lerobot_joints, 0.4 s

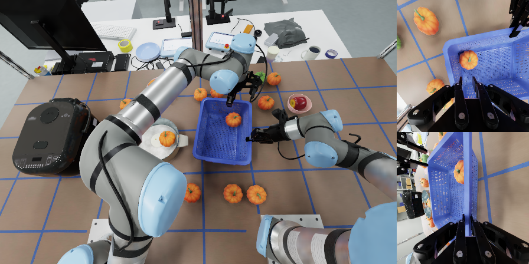R joints 66 -86 134 -125 -49 -19, 441 -229 104, 11 66 -74, -13 -73 -67, 14. L joints -121 -136 -51 -82 90 78, 616 -151 160, -1 0 -100, -94 34 1, 29. Camera 158 -17 806, 43 3 -90, -2 -100 -5
{"right_j1.pos": 66.1, "right_j2.pos": -86.5, "right_j3.pos": 134.1, "right_j4.pos": -125.3, "right_j5.pos": -48.7, "right_j6.pos": -19.0, "right_grip.pos": 16, "left_j1.pos": -121.3, "left_j2.pos": -136.2, "left_j3.pos": -51.4, "left_j4.pos": -81.9, "left_j5.pos": 90.2, "left_j6.pos": 78.0, "left_grip.pos": 33}

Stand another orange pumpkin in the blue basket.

{"right_j1.pos": 66.1, "right_j2.pos": -86.5, "right_j3.pos": 134.1, "right_j4.pos": -125.3, "right_j5.pos": -48.7, "right_j6.pos": -19.0, "right_grip.pos": 0, "left_j1.pos": -121.0, "left_j2.pos": -135.8, "left_j3.pos": -50.9, "left_j4.pos": -82.4, "left_j5.pos": 90.2, "left_j6.pos": 78.2, "left_grip.pos": 33}
